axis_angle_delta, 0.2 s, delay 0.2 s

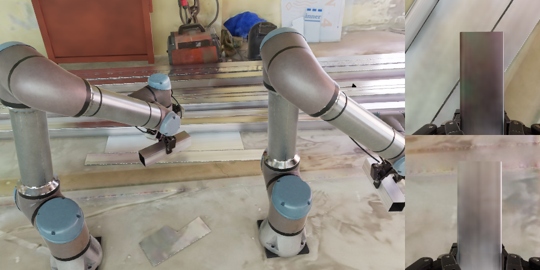R 98 -712 102, 0 1 -100, -8 -100 -1, 52. L 410 34 76, 0 1 -100, -88 -48 0, 52. Camera -624 13 1000, 76 -9 -64, -12 -99 0

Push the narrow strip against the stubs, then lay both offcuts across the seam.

right position: 0.0 0.0 0.0; rotation: -0.09 -0.09 -0.99 0.1; gripper: 1.1
left position: 4.3 6.9 1.9; rotation: 0.00 0.00 1.00 38.7; gripper: 1.2
